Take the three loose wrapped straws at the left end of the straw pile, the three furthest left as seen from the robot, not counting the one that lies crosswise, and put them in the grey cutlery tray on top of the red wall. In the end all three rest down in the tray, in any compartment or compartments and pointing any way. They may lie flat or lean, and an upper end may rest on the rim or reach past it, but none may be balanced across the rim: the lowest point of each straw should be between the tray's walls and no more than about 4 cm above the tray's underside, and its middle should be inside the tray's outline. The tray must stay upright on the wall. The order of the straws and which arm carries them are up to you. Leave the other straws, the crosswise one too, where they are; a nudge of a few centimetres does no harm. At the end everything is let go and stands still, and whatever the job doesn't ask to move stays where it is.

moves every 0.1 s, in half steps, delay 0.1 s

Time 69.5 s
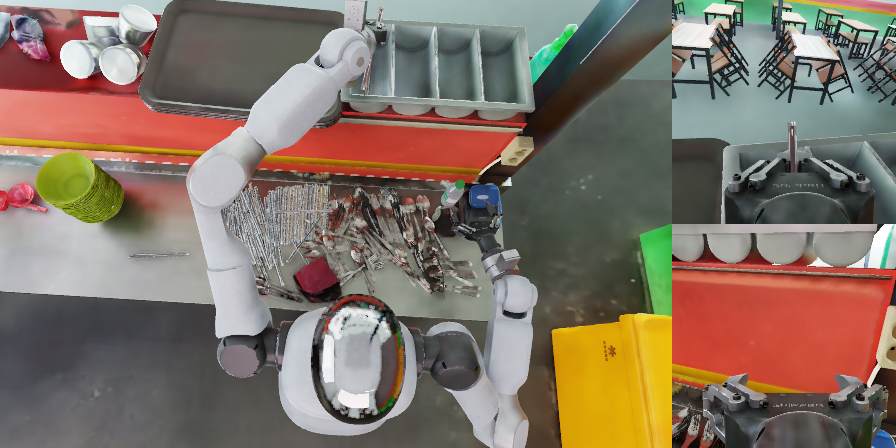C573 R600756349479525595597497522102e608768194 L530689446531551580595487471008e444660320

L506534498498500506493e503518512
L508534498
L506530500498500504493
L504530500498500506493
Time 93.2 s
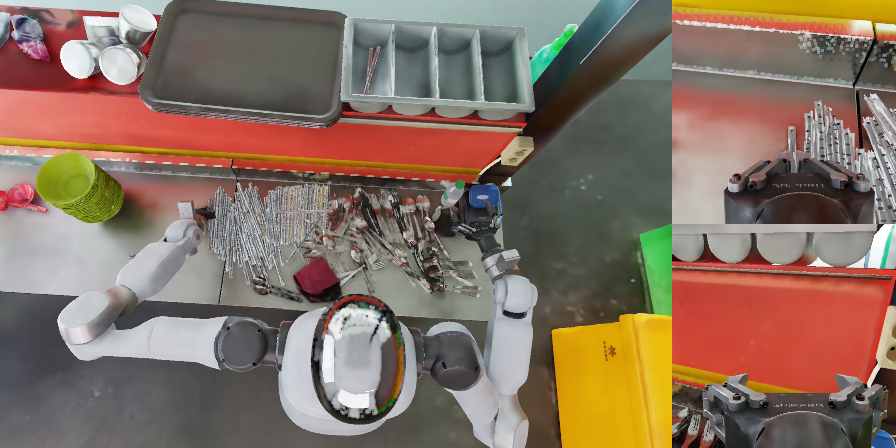C573 R600756349479525595597497522102e608768194 L387824369495579562600499509008e368709254

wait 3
L500484498
L500466498
L510432506504502500493
L522412511508504500493
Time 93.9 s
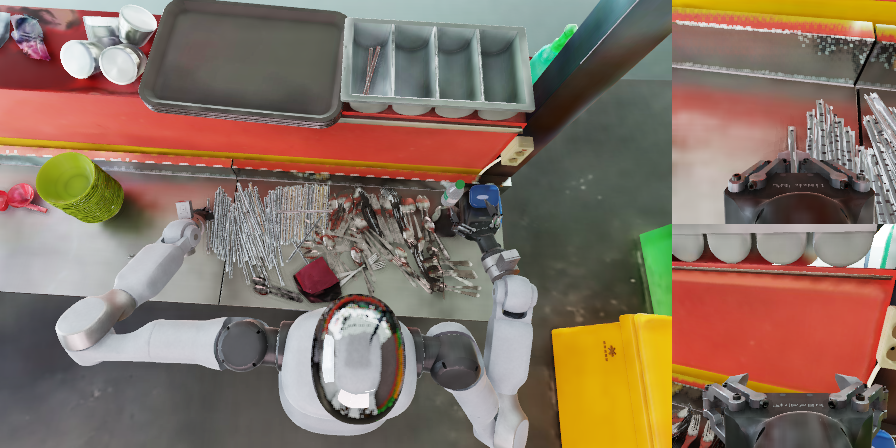C573 R600756349479525595597497522102e608768194 L387820368495580560600500509008e368710250

L538408512514508499493
L550414510516510497493
L556416509516510495493
L556414509516512497494
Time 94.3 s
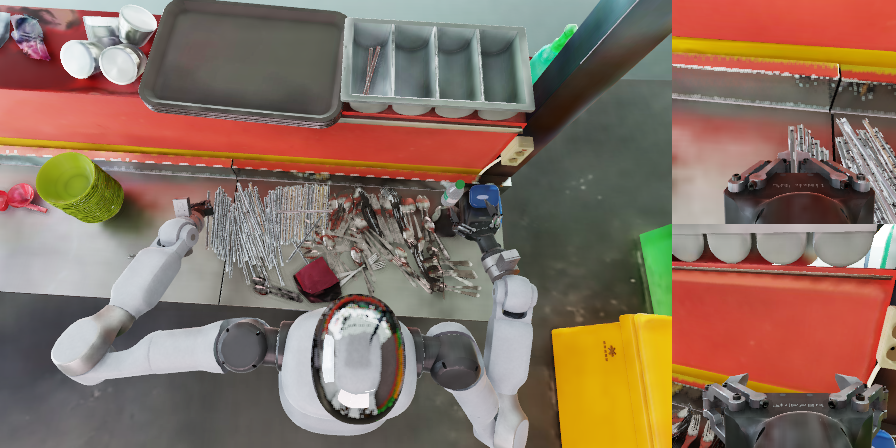C573 R600756349479525595597497522102e608768194 L393804369498575566600498505008e369712239

L534446506510508498494
L516478505
L504494504
L502494504
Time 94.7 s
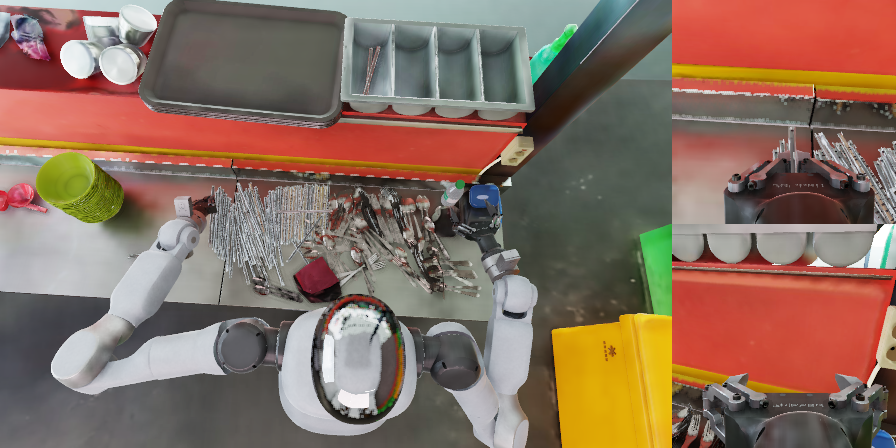C573 R600756349479525595597497522102e608768194 L398796369502571570600497500008e369713235

L502494504
L502494504
L502494504
L500494504
L500496502
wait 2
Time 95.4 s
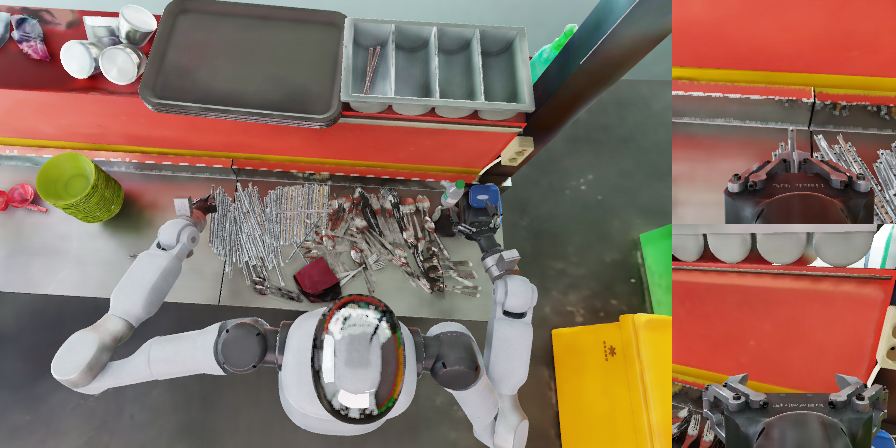C573 R600756349479525595597497522102e608768194 L399795370502571571600497500008e369713234

hold
L514478501504502498493
L526458501508506498493
L548426502514510497493
L560406501516512495493
L570396503518514495493
